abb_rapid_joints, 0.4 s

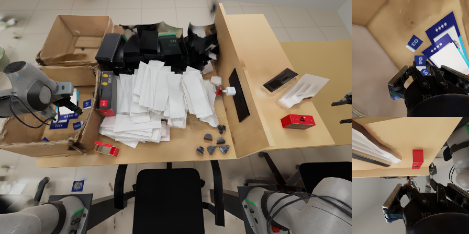R joints -134 74 103 -124 -9 85 -89, 316 -624 349, 5 87 -50, -100 7 3, 66. L joints 2 14 3 -138 -5 152 40, 492 491 61, -1 -1 -100, 52 85 -2, 40. Camera 124 -26 793, 40 -4 -92, -4 -100 3
T_ROB_R: MoveAbsJ [-134.5,74.2,102.9,-124.0,-9.1,84.9,-89.4], vmax, fine, tool0;
T_ROB_R: g_MoveTo 66.1;
T_ROB_L: MoveAbsJ [2.2,13.7,2.5,-138.1,-4.5,151.9,40.0], vmax, fine, tool0;
T_ROB_L: g_MoveTo 40.0;

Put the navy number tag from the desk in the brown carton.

T_ROB_R: g_MoveTo 66.3;
T_ROB_L: MoveAbsJ [2.7,19.6,2.9,-135.5,-3.8,155.2,41.1], vmax, fine, tool0;
T_ROB_L: g_MoveTo 0.0;
